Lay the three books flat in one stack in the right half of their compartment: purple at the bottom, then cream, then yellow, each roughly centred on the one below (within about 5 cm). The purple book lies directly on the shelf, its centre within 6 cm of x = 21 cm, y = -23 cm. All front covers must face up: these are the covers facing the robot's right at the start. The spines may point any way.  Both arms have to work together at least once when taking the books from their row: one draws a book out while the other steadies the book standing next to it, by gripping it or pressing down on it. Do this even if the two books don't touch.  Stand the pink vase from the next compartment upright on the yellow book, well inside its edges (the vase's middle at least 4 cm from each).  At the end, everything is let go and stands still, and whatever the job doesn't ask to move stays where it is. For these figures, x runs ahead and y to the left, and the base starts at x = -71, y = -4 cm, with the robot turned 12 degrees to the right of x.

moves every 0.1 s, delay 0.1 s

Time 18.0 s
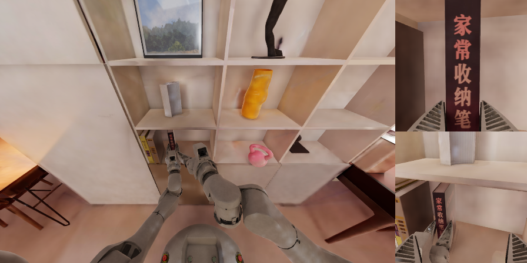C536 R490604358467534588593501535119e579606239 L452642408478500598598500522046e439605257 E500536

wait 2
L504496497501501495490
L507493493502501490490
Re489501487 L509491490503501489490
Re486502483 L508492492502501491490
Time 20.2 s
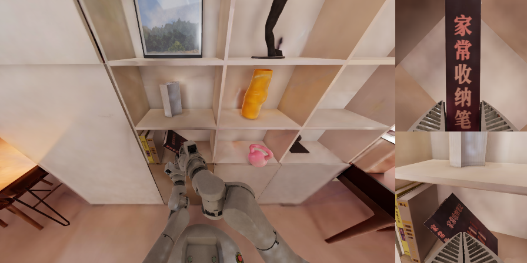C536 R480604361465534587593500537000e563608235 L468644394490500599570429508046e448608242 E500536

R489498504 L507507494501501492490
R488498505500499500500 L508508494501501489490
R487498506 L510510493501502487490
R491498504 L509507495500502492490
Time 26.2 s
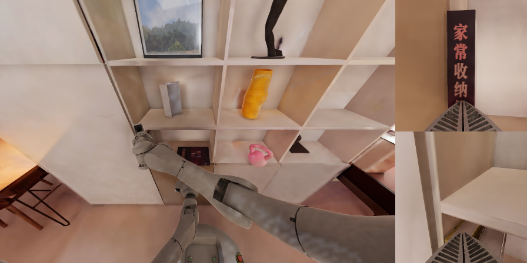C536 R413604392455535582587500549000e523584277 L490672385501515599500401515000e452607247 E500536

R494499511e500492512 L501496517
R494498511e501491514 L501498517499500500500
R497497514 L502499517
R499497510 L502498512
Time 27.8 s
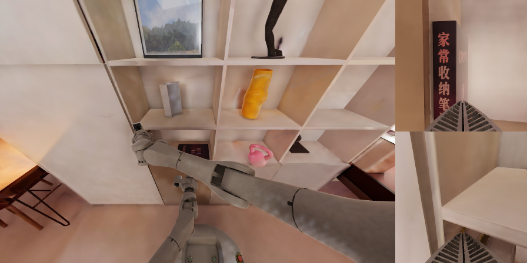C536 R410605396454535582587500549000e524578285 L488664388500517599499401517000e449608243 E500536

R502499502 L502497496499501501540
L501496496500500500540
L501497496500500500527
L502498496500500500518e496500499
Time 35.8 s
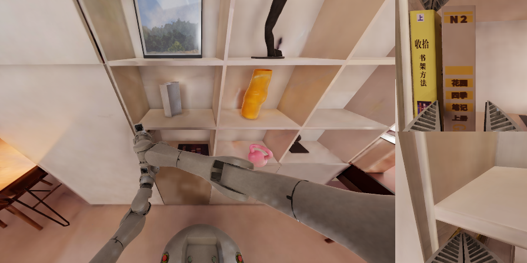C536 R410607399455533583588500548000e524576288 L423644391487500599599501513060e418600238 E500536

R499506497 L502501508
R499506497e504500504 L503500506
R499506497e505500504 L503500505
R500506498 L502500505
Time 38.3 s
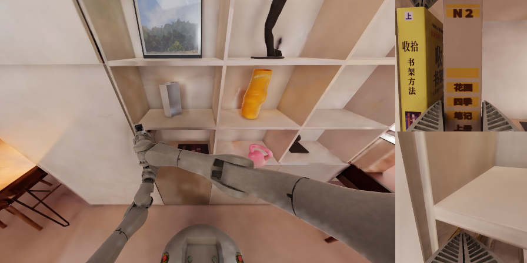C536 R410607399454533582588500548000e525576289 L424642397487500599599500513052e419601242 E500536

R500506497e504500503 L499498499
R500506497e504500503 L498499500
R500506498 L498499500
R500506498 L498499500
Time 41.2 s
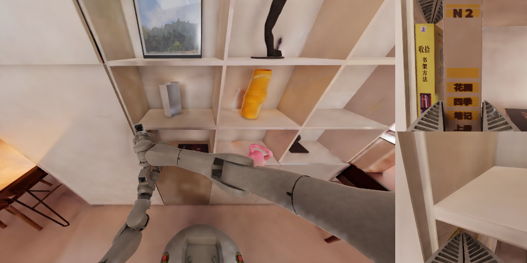C536 R410607399454533582588501548000e525575290 L428642377489501599599500511052e417598226 E500536

R500506497 L508498485500502500490
R500506497 L508498485
R499506497 L507499485500502500490
R499506497 L507499485
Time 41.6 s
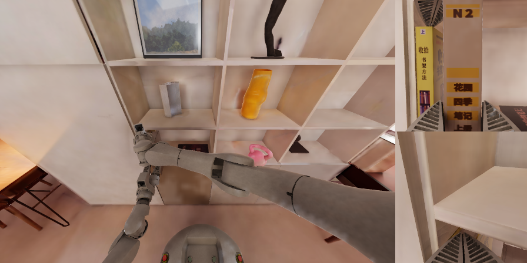C536 R410607399454533583588501548000e525575290 L430642372491501600600499509052e416597222 E500536

R500506497e504500503 L507499485501502501490
R500506497e504500503 L508499485501502501490
R500506498 L508500484500502500490
R500506498 L509499484
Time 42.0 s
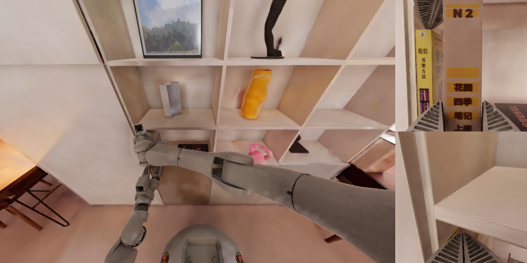C536 R410607399454533583588500548000e526575291 L432642366493500600600500507052e415595218 E500536

R500506497 L509499485500502500490
R500506497 L509499485500503500490
R500506497 L509499484
R500506497 L509499484
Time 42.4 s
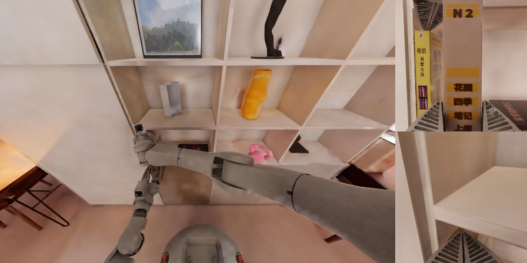C536 R410607399454533583588500548000e526575291 L434642360495501600600500505052e415593214 E500536

R500506497 L509499485501502500490
R500506497 L510499485
R500506497 L510500484500502500490
R499506497 L509501484
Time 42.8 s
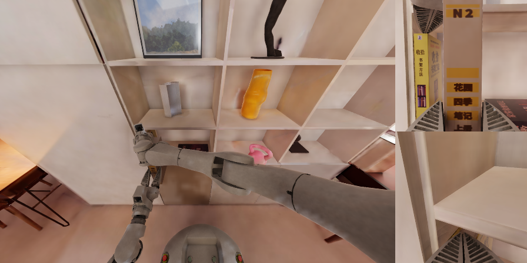C536 R410607399454533582588500548000e526575291 L436642356497500600600500503052e414592211 E500536

R499506497 L511500485500502497490
R500506497 L513500487500503494490
R500506497 L513500487500502493490
R500506497 L513500487501501493490
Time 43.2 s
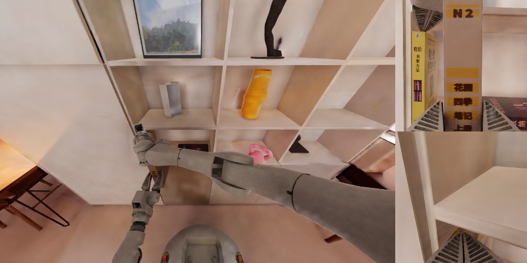C536 R410607399454533582588500548000e526575291 L440642350499501600600495501052e415591208 E500536

R500506497 L511500490501501494490
R500502497 L511502495500501490490
R500498496 L514503498500500484490
R500498496 L513501499500500487490
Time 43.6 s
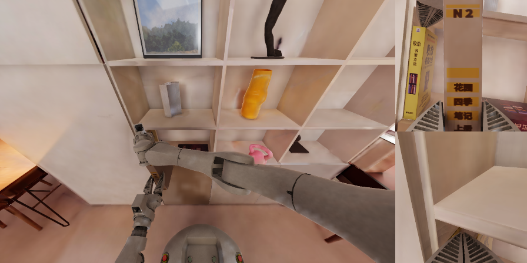C536 R410607398455534582588500548000e526575291 L444643347500501600598483500052e416591207 E500536

R500495497 L512499501501500488490
R500493497 L514500501501500484490
R500494497 L512500501501500488490
R502496494 L512499501501500488490
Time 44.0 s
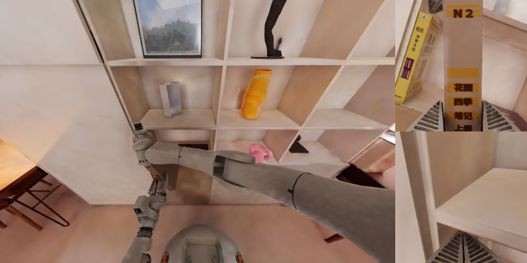C536 R410606398455534582588500548000e527574292 L448645346500501600594465500052e419593208 E500536

R504498490 L514501501501500484490
R503500491 L513500501501500488490
R504502490 L512499501501500488490
R505501488 L514500501500500484490
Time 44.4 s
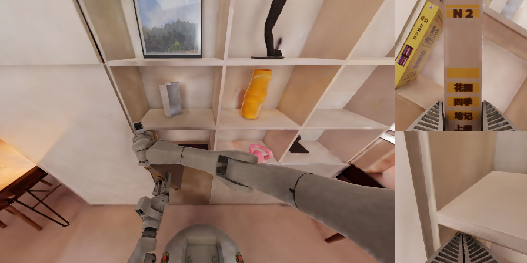C536 R412603395455534582588500548000e530576293 L452646346500501600585448500052e422595209 E500536

R503502489 L512499501501500488490
R503503489 L514499502501501488490
R504502488 L515501501500500484490
R503502489 L514500501500500487490
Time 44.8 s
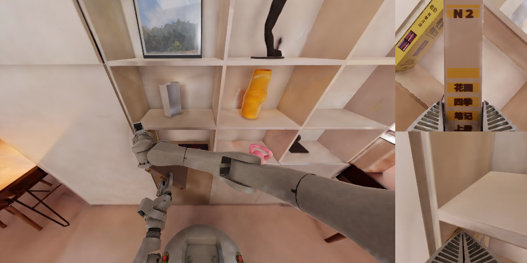C536 R414602392455534583588500548000e533578293 L456647346500501600574432500052e424596209 E500536

R503503489e505511493 L514500501501501487490
R504502487e506513491 L516501501501501484490
R504503489 L515501501500501488490
R505502490 L515501501500500488490
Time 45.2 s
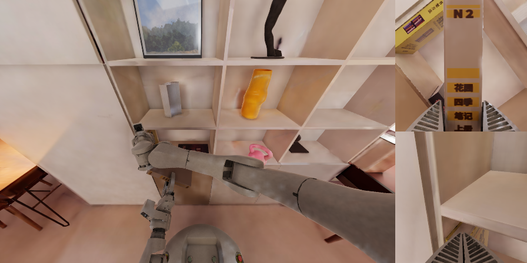C536 R415602389454534582588501548000e535580292 L461648346501501600559419500052e427597209 E500536

R508500490 L516501501501500484490
R506501491 L515500501501501487490
R507502491e503513488 L515501503500501489490
R508503490e503515485 L517502504500500487490
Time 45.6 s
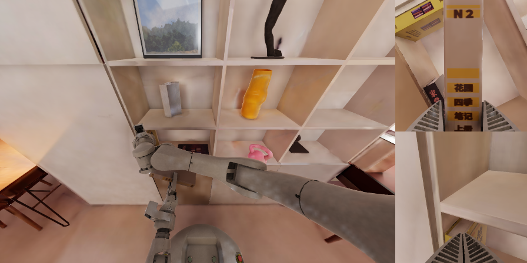C536 R418600386455534583588500548000e537583291 L465649346500500600544410500052e430598209 E500536

R507507487499500500500 L518500504501501486490
R509506490500501500540 L516501506501501489490
R513503493500501500540 L515502508500501492490
R513504493500501499540 L516502510500500493490
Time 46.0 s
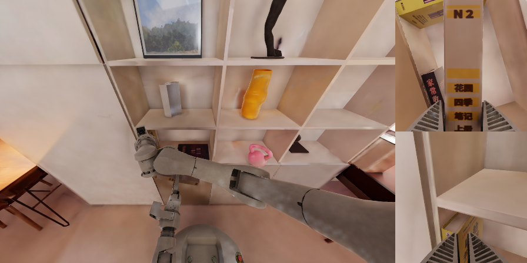C536 R422601383456534583588501547024e539587287 L469651348501500600529404500052e433600211 E500536

R513505493500501499520e502515480 L516502510500500492490
R513505492500501500511e500517475 L516502510501501492490
R507510488 L514501508501501494490
R508508491499500499500 L513501509500500496490
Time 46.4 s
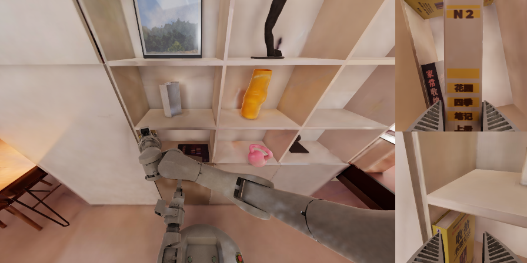C536 R427602382457533584589500545054e541591282 L474652351500500600520402500052e436602213 E500536

R512504495499501499500e499510482 L514501510500500496490
R514504496e498512477 L514502512500501495490
R510509489499501500500 L514502512501501495490
R511508491 L515501512501501495490
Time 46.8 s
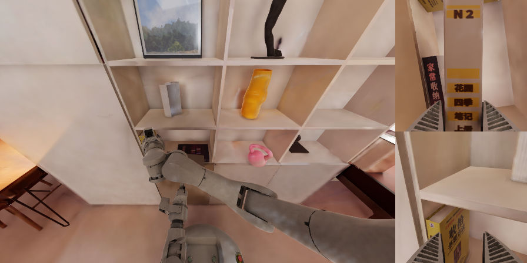C536 R432602381459534585590500544055e541595277 L477654355500501600515401501052e439603216 E500536

R513506494500502500500 L515501512501500495490
R514505495e498509477 L515500512501501496490
R513504494500501500500e495510473 L515501512500501496490
R510510489498501500500 L513501513500501496490
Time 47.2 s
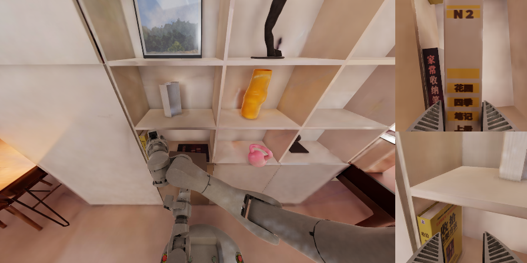C536 R438603380461533586591500541055e543598271 L481655359500500600509400500052e443605221 E500536

R511507491 L513501514500500496490
R515505495499502499500 L512500514501500497490
R516505496e496506476 L511499515501501497490
R513505495500501499500e494506472 L511499515500501497490
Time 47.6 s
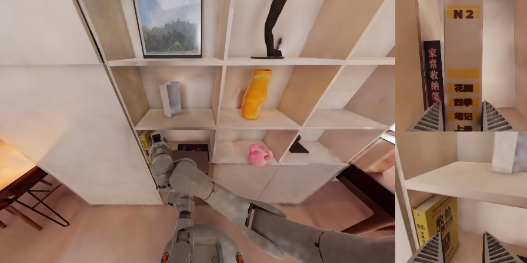C536 R444605378463534587592500539055e544601265 L485657364500500600505400500052e446606225 E500536

R510509489498501500500 L510499515500500497490
R511507491 L510500515500500497490
R514505495500502500500 L510499515501501497490
R515505496e497504476 L507498516
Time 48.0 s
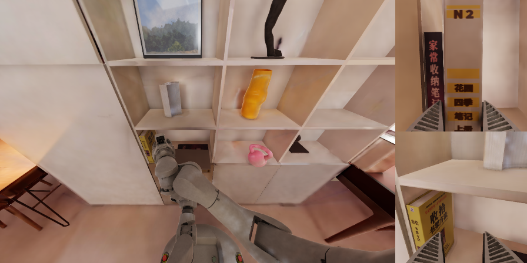C536 R447606376464535587593501538055e543602258 L487657369500501600502400501052e448607230 E500536

R515504496500502500500e494503473 L504498517
R511508490 L503498517
R512506492499501500500 L503498517500500499490
R514505495499502499500e499502482 L503498517
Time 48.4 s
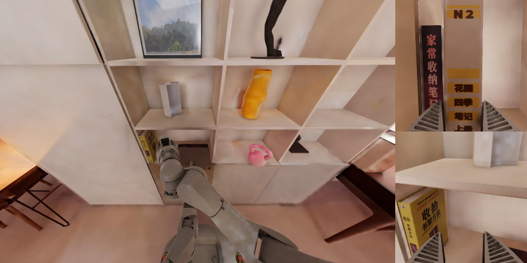C536 R453607375467535588594501535055e543604251 L489658374501501600501400501052e449607235 E500536

R515505496e497501480 L504498517
R511506492499501500500 L504498517
R512506493 L504498517
R514505495500502500500 L503499517500500499490
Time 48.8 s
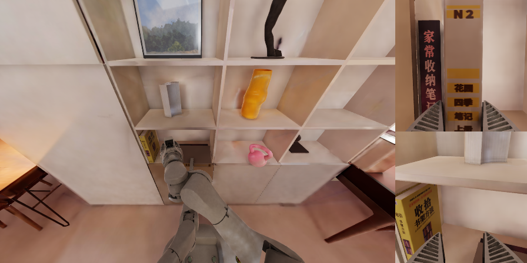C536 R459609373469535588594501533055e544604245 L490658381501501600500400501052e451608241 E500536

R515503496e501501483 L503500517
R516504496500502500500e499500482 L503500517
R513506493499502500500 L503499517500500500490
R514506493 L503499517
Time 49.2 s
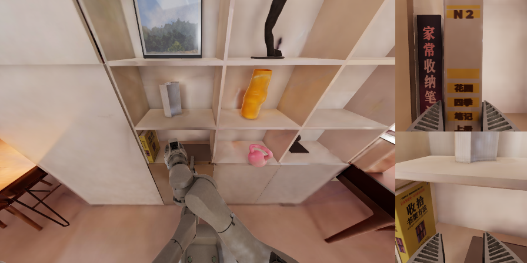C536 R465610372471535589595501530055e545605240 L491659387501502600500400502052e452607246 E500536

R516505495499502499500 L503499517
R517505495 L503503512
R516505495499502499500 L503506506
R516506495e502500485 L502506503
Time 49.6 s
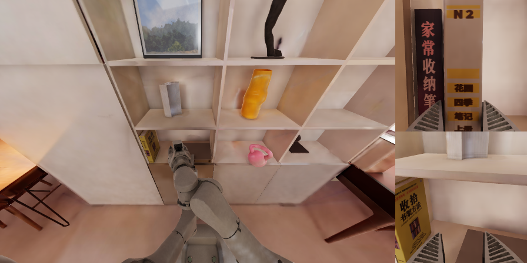C536 R470611370473535590596501528055e547606237 L491661391501502600500400502052e454607252 E500536

R516506495500502500500e502499484 L502503502
R508505494 L502500502
R508503496 L501500501500500499517
R512502496500502500500 L501500501499500499517
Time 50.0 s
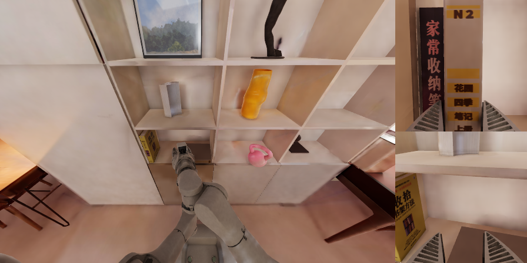C536 R475613369475536590597501526055e549606232 L491663391501502600500400502052e455606254 E500536

R509502497 L501499501500500500516
R510502497 L501499494499500500500e493501495
R514502497500502499500 L501500488497500500500e491502486
R515503495 L499500484497500501500
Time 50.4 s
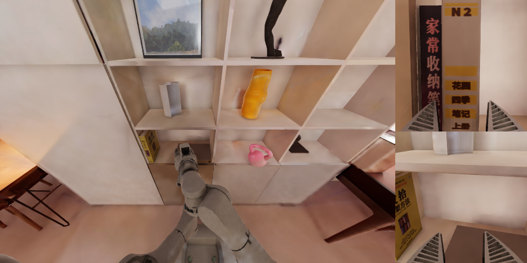C536 R479614368477536591597501524055e551606230 L492662391501503600499400503066e454607253 E500536

R516503495500502500500 L500501482497500501500
R516504496e504498486 L502501482497501500500
R515504495500502500500e502498487 L502500482497501500500
R514504494 L502500482497501501500
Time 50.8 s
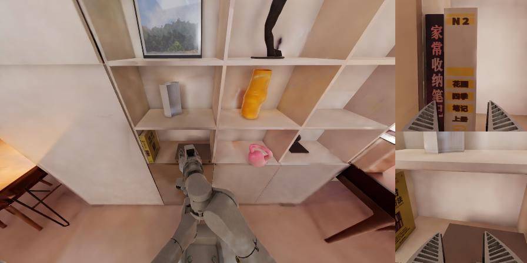C536 R485615367479536591598500522055e553606227 L491662385500507600499400507066e451607245 E500536

R513503495499502500500 L502500484497500501500
R513503496 L501501490498500500460
R514504495499502500500 L502501495500500500460
R514506494 L503500498500501500460
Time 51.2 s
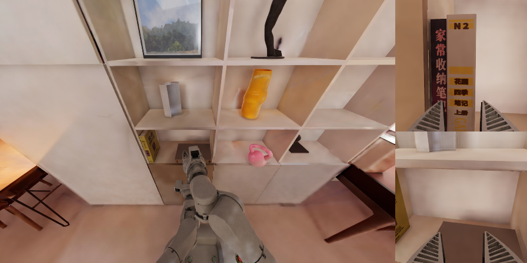C536 R490615366482536591598501520055e555605224 L491662381500510599500401510036e449608240 E500536

R514505494500502500500 L503501498500501500478
R514504494 L503500499500501500487
R515504494500502500500 L504501498
R514504495 L504501504
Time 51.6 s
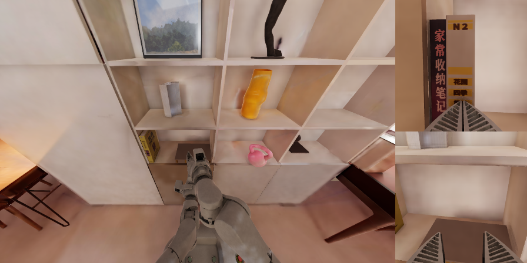C536 R495617364484536592598500517055e558605221 L490661381500510600500400510000e449608240 E500536

R514504495499502500500 L504500510498500500500
R514503495 L503499515
R514504494499502500500 L503495517498500500500
R511504494 L502497514
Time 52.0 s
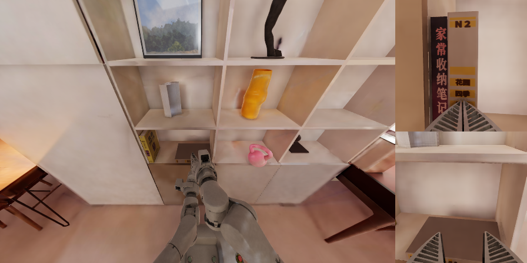C536 R502618363486536592599500514055e560604217 L491663384500513599500401513000e449608242 E500536

R511504495 L502495515499501500500
R513503495500502500500 L502496516
R512504494 L501496517499500500500
R515504494500502500500 L500497516498500500500
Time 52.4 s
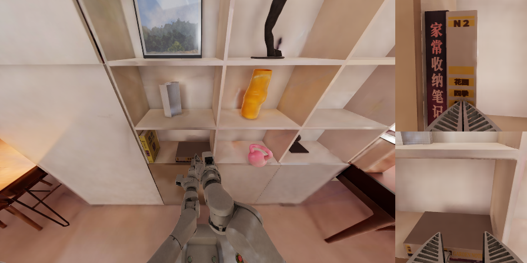C536 R507619362488537592599500512055e563604215 L491662389501515599500401515000e449607246 E500536

R512503495 L501497514
R511503495499501500500 L500492505
R512503495 L500490496
R511504494499501501500 L500489491
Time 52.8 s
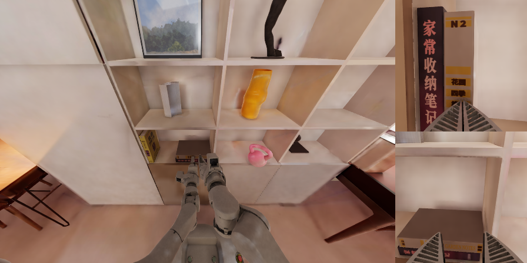C536 R513620361491537593600500510055e565603212 L491660393501517599499401517000e449607248 E500536

R510504494 L500491489
R509503495500501500500 L501492490
R508503495 L501493491
R508503496500501500500 L501494492
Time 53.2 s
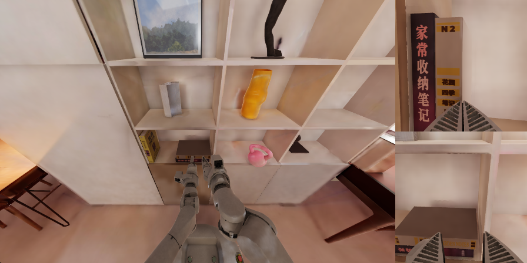C536 R517622359492537593600500508055e568602209 L490656390501517599499401517000e447608244 E500536

R508502496 L501494492
R506501496500501500500 L502495492
R503501497 L502497494
R504501498 L501498495499500501540
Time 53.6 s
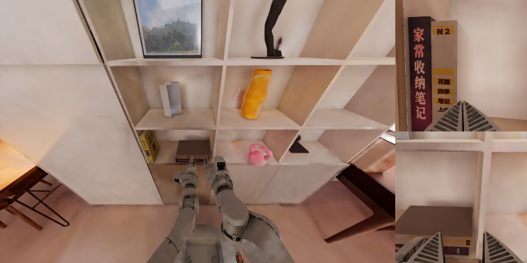C536 R520622358494537593600500507055e569601207 L490654388501517599499401517000e446608241 E500536

R506501498 L501497495499500501540
R505501497499501501500 L501496495500500500540
R503501497 L500496496500501500526
R503501497 L500497496500501500517
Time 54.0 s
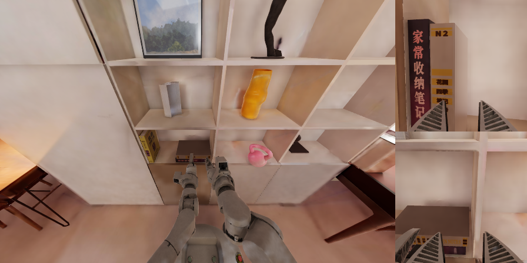C536 R522622358495537593600500506055e570600206 L489652387500517598499402517048e446607239 E500536

R503502497 L501498496500501500507
R502502497 L502498496
R501502497 L502498497
R501501498 L502498497
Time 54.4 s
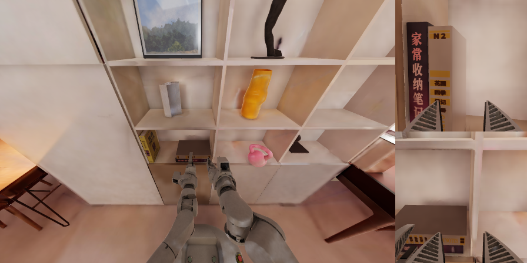C536 R524623358495537593600500505055e570600206 L488651386501517598499402517059e444607238 E500536

R501500498 L502499497
R500500498500500500500 L501499497
R500501498 L501498497
R501501497 L501498497
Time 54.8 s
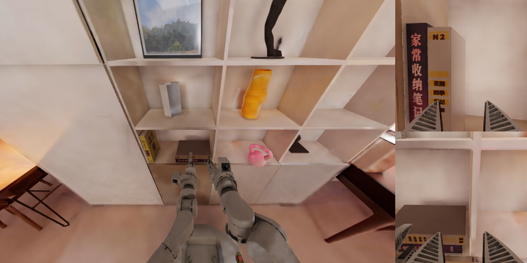C536 R525623357495537593600500505055e571600205 L488651385501517598499402517059e444607237 E500536

R502502497 L502498497
R503501498 L502499497
R502500499 L502499498
R501500498500501500500 L502500499
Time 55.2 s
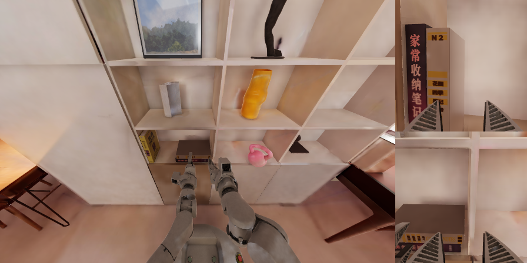C536 R526623357496537593600500505055e571599205 L488650384501517598499402517059e444607236 E500536

R501500498 L502500499
R501501498 L502500499
R501501498 L502500499
R501501499 L502500499
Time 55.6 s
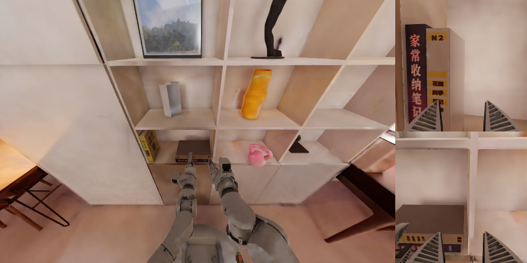C536 R526623357496537593600500504055e571599204 L488650384501517598499402517059e443607236 E500536

R501501499 L502500499
L502500499
hold
hold
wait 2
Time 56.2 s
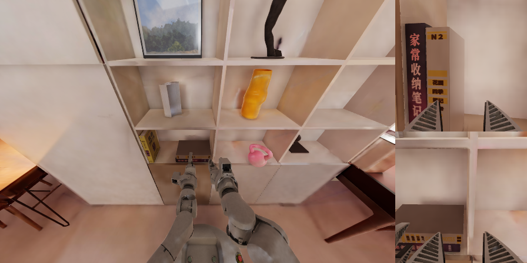C536 R526623357496537593600500504055e571599204 L488650384501517598500402517059e443607236 E500536

hold
L497501500500500502500e500500500
L487504500500500507500e497500500
L473509499500499513500e491499499
L459513499500499519500e486498499
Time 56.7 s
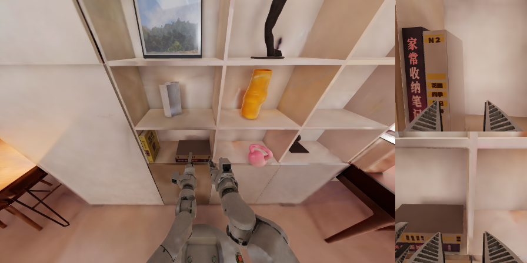C536 R526623356496537593600500504055e571599204 L488650384501517599504402517059e443607236 E500536

L448514499500499524500e482497498
L440514498500499529500e479496498
L436512497500499532500e477495498
L432509496500499534500e475494498
